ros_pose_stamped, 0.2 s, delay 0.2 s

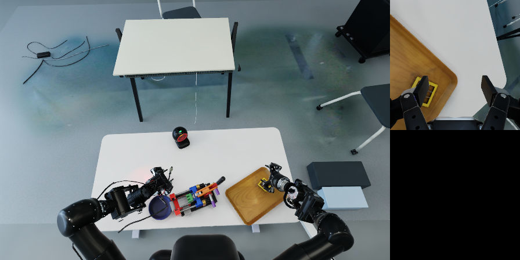R 451 -370 145, 60 27 -75, 80 -30 53, 80. L 418 139 235, 56 -30 -77, -77 -52 -36, 52. Camera 79 -10 1292, 49 1 -87, -1 -100 -2
right_pose: {position: {x: 0.4509, y: -0.3697, z: 0.1451}, orientation: {x: 0.730, y: 0.586, z: 0.339, w: 0.090}}
right_gripper: {position: 0.0800}
left_pose: {position: {x: 0.4180, y: 0.1393, z: 0.2349}, orientation: {x: -0.803, y: 0.489, z: -0.340, w: 0.018}}
left_gripper: {position: 0.0519}

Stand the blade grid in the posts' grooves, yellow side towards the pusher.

right_pose: {position: {x: 0.4351, y: -0.3916, z: 0.1108}, orientation: {x: 0.587, y: 0.786, z: 0.163, w: 0.105}}
right_gripper: {position: 0.0817}
left_pose: {position: {x: 0.4534, y: 0.1954, z: 0.2409}, orientation: {x: -0.812, y: 0.354, z: -0.465, w: 0.005}}
left_gripper: {position: 0.0528}
